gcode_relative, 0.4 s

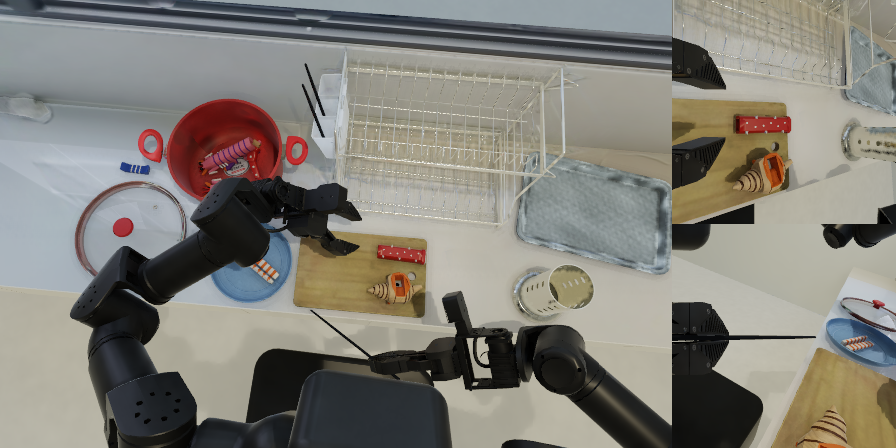R 144 -49 86, -19 83 -52, 42 -41 -81, 5. L 406 31 117, 7 -62 -78, -100 -3 -7, 55. Camera 147 35 1019, 29 4 -96, 13 -99 0

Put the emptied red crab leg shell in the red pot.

T1 G91 G1 X0.0 Y0.0 Z0.0 A0.0 B0.0 C0.0 S0.0
T2 G91 G1 X-8.4 Y-53.1 Z-21.7 A-0.4 B3.2 C-4.0 S55.6
